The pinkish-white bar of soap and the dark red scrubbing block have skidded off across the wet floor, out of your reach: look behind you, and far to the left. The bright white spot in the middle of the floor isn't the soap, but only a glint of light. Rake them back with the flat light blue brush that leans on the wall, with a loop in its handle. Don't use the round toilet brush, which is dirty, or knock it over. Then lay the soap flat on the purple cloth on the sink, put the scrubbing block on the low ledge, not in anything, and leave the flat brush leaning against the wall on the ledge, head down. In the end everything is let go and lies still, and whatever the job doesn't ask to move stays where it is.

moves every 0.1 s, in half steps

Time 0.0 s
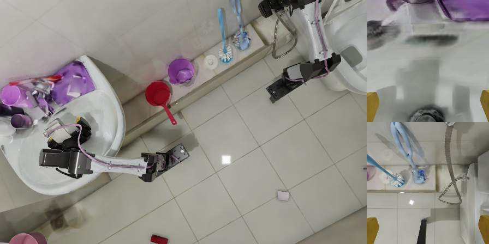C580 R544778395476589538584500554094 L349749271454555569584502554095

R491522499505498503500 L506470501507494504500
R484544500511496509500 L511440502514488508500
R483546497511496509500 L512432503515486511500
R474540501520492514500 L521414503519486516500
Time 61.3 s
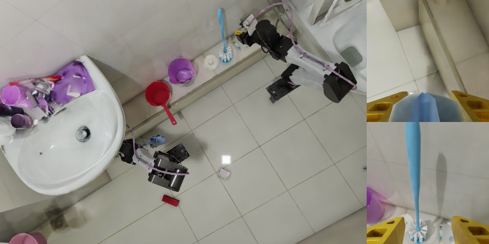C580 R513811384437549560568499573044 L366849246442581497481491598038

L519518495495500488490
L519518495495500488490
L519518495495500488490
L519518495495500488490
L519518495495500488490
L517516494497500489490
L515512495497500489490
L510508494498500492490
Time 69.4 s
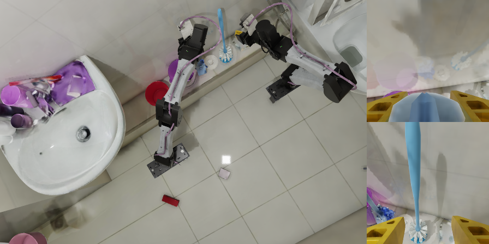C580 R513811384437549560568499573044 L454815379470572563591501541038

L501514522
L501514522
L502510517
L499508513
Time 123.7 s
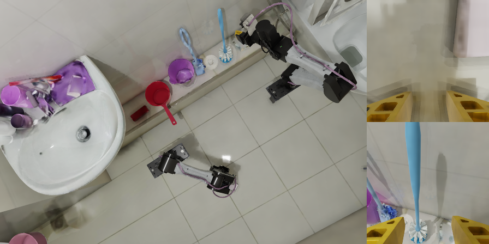C580 R513811384437549560568499573044 L494975208526596491460502409031

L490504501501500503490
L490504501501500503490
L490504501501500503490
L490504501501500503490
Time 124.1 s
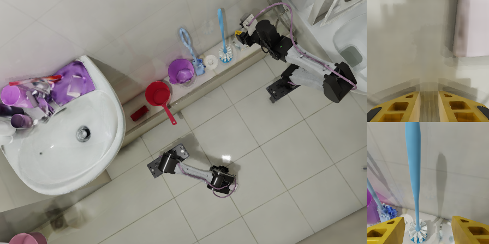C580 R513811384437549560568499573044 L494975208526596491460502409014

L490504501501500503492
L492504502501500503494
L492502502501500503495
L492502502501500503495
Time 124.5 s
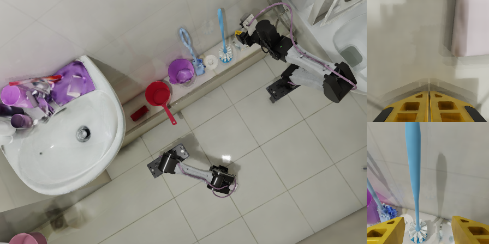C580 R513811384437549560568499573044 L494975207526596490459502409001

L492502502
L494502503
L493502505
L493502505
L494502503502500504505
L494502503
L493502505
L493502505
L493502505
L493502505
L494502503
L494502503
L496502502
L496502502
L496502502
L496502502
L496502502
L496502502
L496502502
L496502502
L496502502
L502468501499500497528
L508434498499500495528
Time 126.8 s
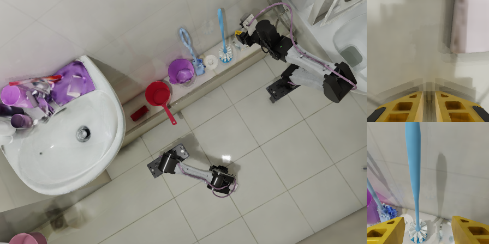C580 R513811384437549560568499573044 L491974209523597491459501409018

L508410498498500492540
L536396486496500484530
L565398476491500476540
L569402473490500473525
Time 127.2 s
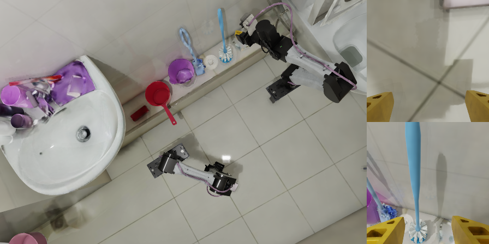C580 R513811384437549560568499573044 L483963211518598493459501409066

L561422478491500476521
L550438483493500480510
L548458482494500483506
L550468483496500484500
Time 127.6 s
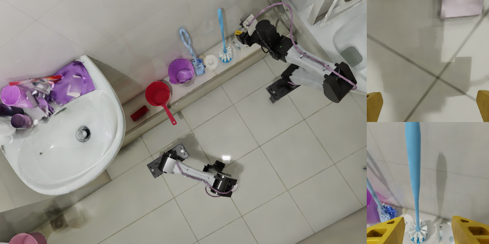C580 R513811384437549560568499573044 L484956211521597492459501409087

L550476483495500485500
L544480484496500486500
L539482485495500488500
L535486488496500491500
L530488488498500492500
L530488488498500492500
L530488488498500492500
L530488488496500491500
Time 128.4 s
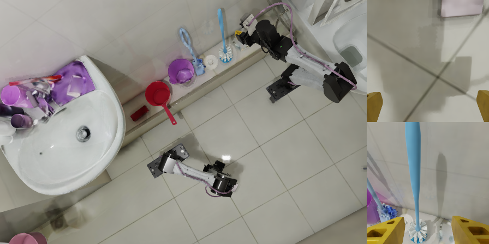C580 R513811384437549560568499573044 L484956211521597492459501409088

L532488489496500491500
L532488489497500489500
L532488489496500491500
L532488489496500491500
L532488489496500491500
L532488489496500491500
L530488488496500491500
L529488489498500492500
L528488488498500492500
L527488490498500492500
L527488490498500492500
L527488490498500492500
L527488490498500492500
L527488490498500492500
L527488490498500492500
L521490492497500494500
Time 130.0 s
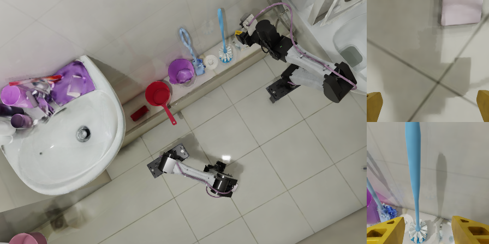C580 R513811384437549560568499573044 L486955210523597491459501409088

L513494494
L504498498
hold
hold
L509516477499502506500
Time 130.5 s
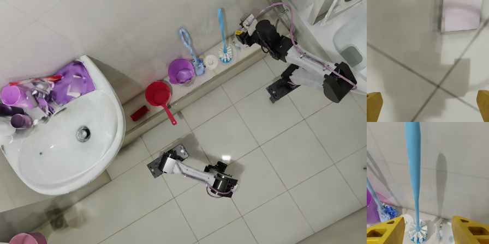C580 R513811384437549560568499573044 L488955210525596490459501409088

L516534454496504511500
L526542439496504514500
L515542442497504517500
L479544469500502523500
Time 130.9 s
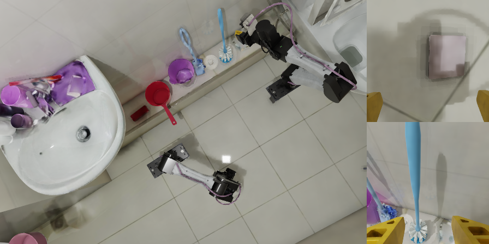C580 R513811384437549560568499573044 L502957198528595485457498410088

L455548490504500528506
L447550499505500526506
L450546499506502525500
L455540497504502521500
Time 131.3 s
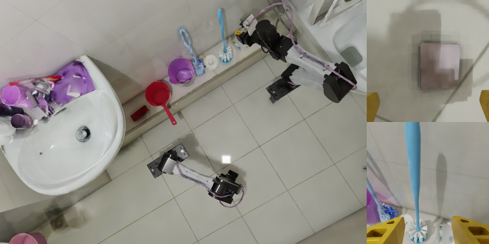C580 R513811384437549560568499573044 L503960195523596484457496410093

L460536497503502518500
L457534503504502516500
L453534505505502515500
L454534503505502515500
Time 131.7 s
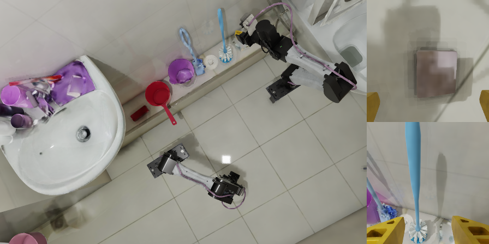C580 R513811384437549560568499573044 L505961193521596483456494410093

L459534504503502515500
L460532505504502514500
L457528507504502514500
L452528511504502514500
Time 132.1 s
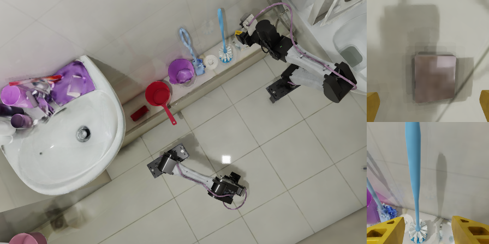C580 R513811384437549560568499573044 L506962192520597483456493410093

L451528513504502514500
L452528511505502512500
L453526512505502512500
L456526511504500509500
L456526511504500509500
L456526511504500509500
L456526511504502509500
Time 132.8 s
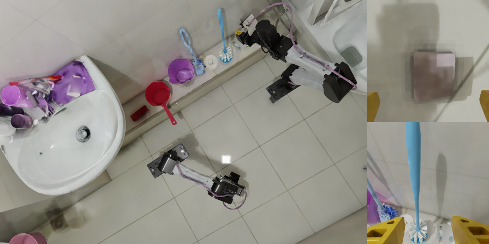C580 R513811384437549560568499573044 L505962192519597483456492410093

L456526511504502509500
L462524510504500509500
L470516508502500508500
L475514506503500506500
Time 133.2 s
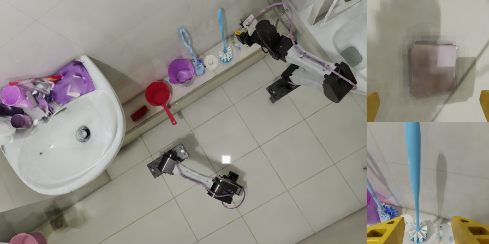C580 R513811384437549560568499573044 L503963193517597483456492410093

L475514506503500506500
L475514506503500506500
L475514506503500506500
L475514506503500506500
L475514506503502506500
L476514505501502505500
L484510504
L489506503
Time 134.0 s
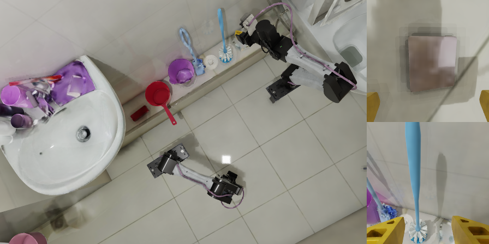C580 R513811384437549560568499573044 L501965193515598484456492411093

L493504500
L493504500
L493504500
L493504500
L493504500
L495504501
L496502500
hold
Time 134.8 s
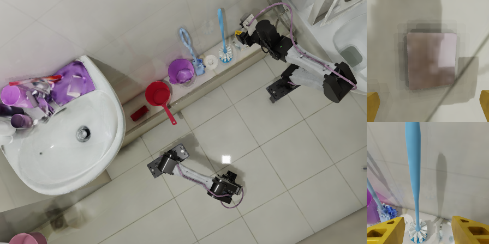C580 R513811384437549560568499573044 L500965193514598484456492411093

hold
hold
L502518504504502500500
L504536505509504501500
L512544503508504498500
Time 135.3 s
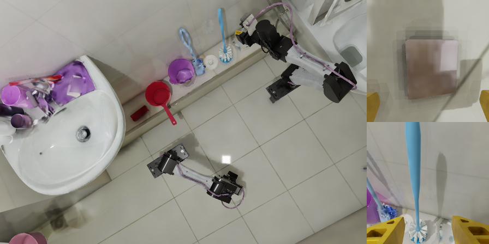C580 R513811384437549560568499573044 L502968192515597484456492411093

L512542503510504499500
L509534505509504501500
L510526503507504500500
L503520506507504500500
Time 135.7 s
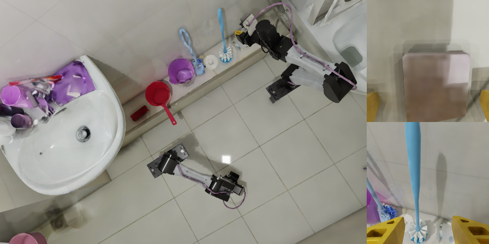C580 R513811384437549560568499573044 L504973192516598485454493411093

L498520508507502500500
L494524510
L494528510
L493528508
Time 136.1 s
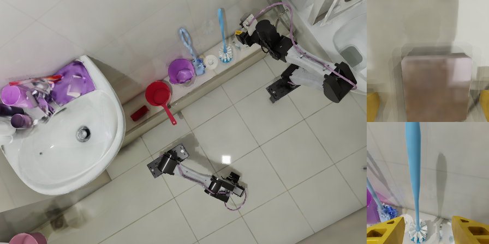C580 R513811384437549560568499573044 L504974191513599489454496411093

L493526508499500495500
L497524505496500491500
L502520501493500489500
L505518499491500488500
L510514494491500488500
L513514494489500487500
L513514494489500487500
L513514494489500487500
L513514494489500487500
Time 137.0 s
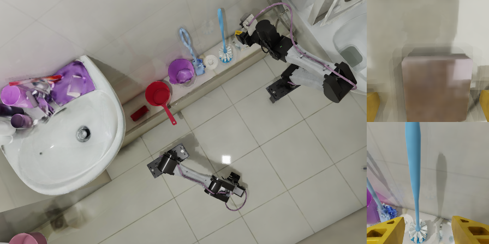C580 R513811384437549560568499573044 L504974191512599489455496411093

L512514495489500487500
L512514495489500487500
L512514495489500487500
L510514494489502487500
L512514495489502487500
L512514495489502487500
L510514494489502487500
L510514494489502487500
L512514495489502487500
L510514494489502487500
L514514499495500485500
L518514506498500483500
L518514506498500483500
L520514509501500482500
L521514512502500480500
L521514512502500480500
L516514512503500483500
L500500500500500500500
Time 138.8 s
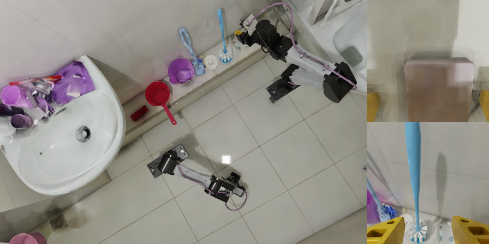C580 R513811384437549560568499573044 L505974191514598489455497411093

L500500500
L496500500
L496500502
L499500509504500500500
L504500514508498498500
L504500516509498496500
L506502517509498496495
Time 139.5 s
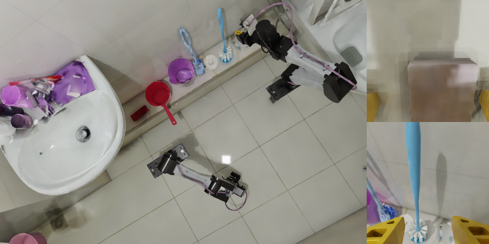C580 R513811384437549560568499573044 L505974192515598490455498411093

L508506518509498496495
L507508516509498496490
L506510513506498497490
L504508509504498498490
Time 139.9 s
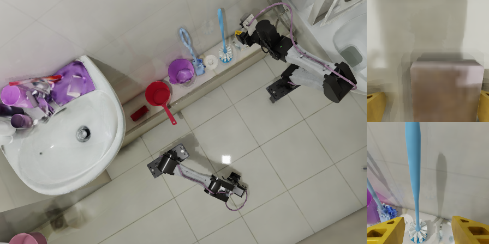C580 R513811384437549560568499573044 L506974194516599494456502410081

L503508506502500497490
L500506504499500497490
L500508504499500497490
L497506505501500498490
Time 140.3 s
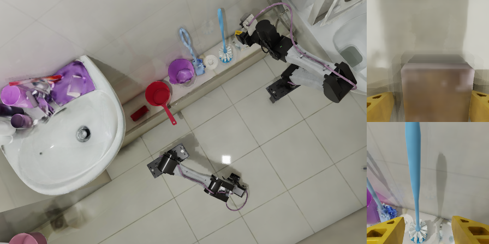C580 R513811384437549560568499573044 L507975194516599495456503410065

L497506505501500498490
L496506507501500498490
L496504507501500498490
L496504507501500498490
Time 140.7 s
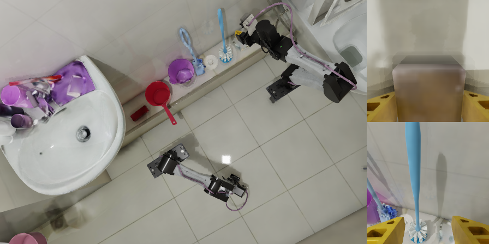C580 R513811384437549560568499573044 L507975194516599495456503410054

L496504507500500500490
L496504507500500500495
L496504507500500500495
L496504507500500500495
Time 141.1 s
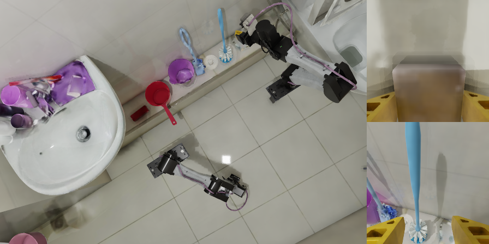C580 R513811384437549560568499573044 L507975194516599495456503410054

L496504507500500500505
L496504507
L494474506501500498500
L495444504
L507414516501496498500
L544390512499490490500
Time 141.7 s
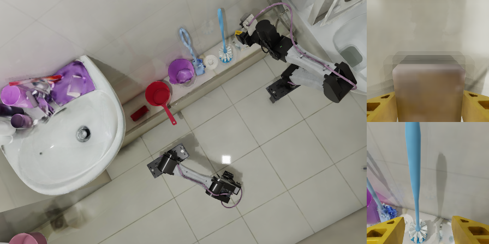C580 R513811384437549560568499573044 L496972199508600499456503410054

L589374531494480478500
L599400521492480474500
L590408552494474475500
L568410574496470479500
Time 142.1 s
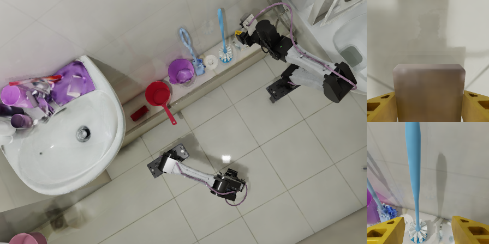C580 R513811384437549560568499573044 L503956205514599498466503406054

L546394599500466484500
L554384610501462482500
L567380607501462475500
L572376602501464470500
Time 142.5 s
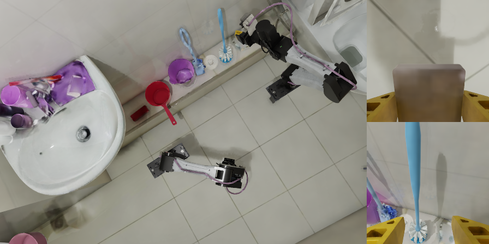C580 R513811384437549560568499573044 L501942223513599501485503401054

L567376607504466470500
L555378611506466474500
L548378616508466475500
L541376617508466475500
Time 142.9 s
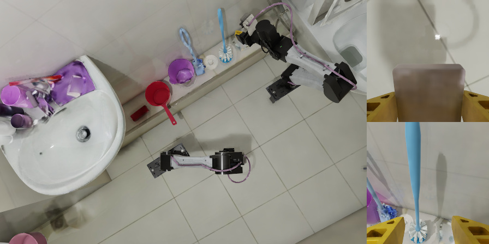C580 R513811384437549560568499573044 L503925239519598504506503400054

L535376618511466474500
L529376621511466474500
L525378624512468475500
L520376625514468476500
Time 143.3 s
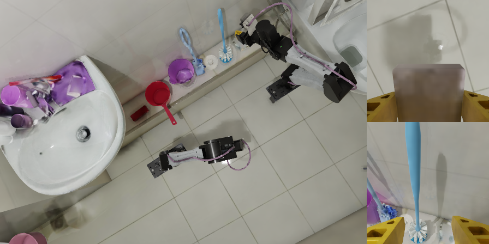C580 R513811384437549560568499573044 L504908256526596511525504403054

L512376625514468476500
L503378622515468479500
L494380621514468480500
L488380620515468483500
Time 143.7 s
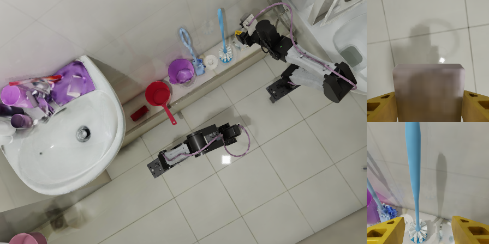C580 R513811384437549560568499573044 L503891273533592520543504410054

L482380617515468483500
L476378616516470484500
L469378612515470486500
L464376609514470487500
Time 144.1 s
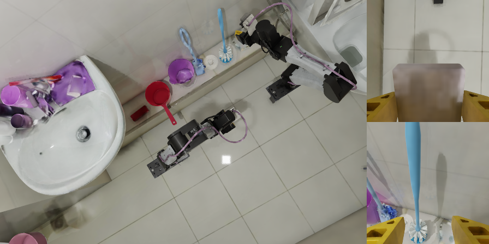C580 R513811384437549560568499573044 L499874290536588531558505419054

L461374607514472487500
L462368608517472487500
L462360608518474485500
L458354603518474485500
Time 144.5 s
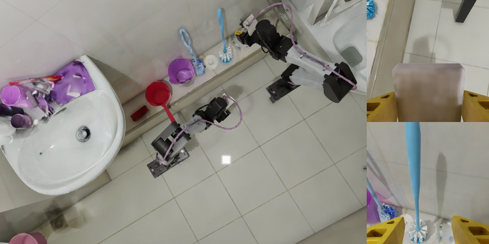C580 R513811384437549560568499573044 L492857305534585541571505430054

L454352598517474487500
L452362586518476490500
L452372574517478491500
L459396557514482492500
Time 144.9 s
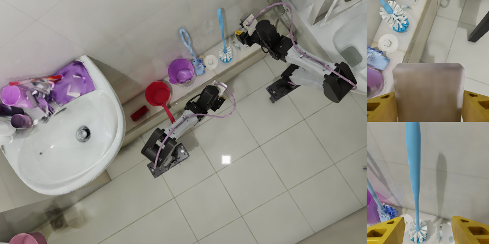C580 R513811384437549560568499573044 L485840317532581549580505440054

L466412547513484494500
L481438533512490495500
L493456524512494495500
L501466522512496495500
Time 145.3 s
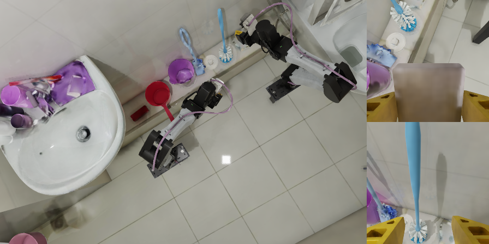C580 R513811384437549560568499573044 L482837319530582549581505442054

L503468523513496494500
L505466524513496494500
L502466524513496494500
L502466524513496494500
L502466524513496494500
L502466524513496494500
L502466524513496494500
L505466524513496494500
L505466524513496494500
L503468523513496494500
L505466524513496494500
L505466524513496494500
L505466524513496494500
L503468523513496494500
L482428543517488491500
L461390563520480489500
L440354574523474488500
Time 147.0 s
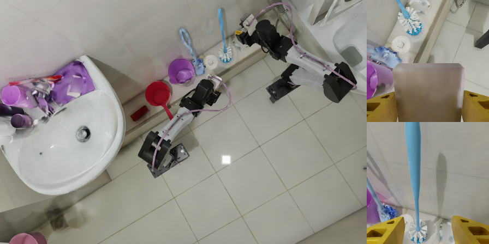C580 R513811384437549560568499573044 L480830324529579554584505446054

L431338571523472488500
L425346553518472492500
L421360540515474495500
L417370528512474495500
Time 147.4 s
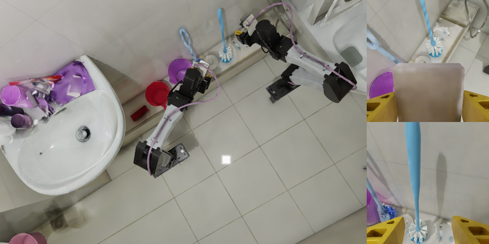C580 R513811384437549560568499573044 L470807335525571566591505459054

L413368521512474495500
L410362515514474496500
L411358510516474496500
L407358501518474497500
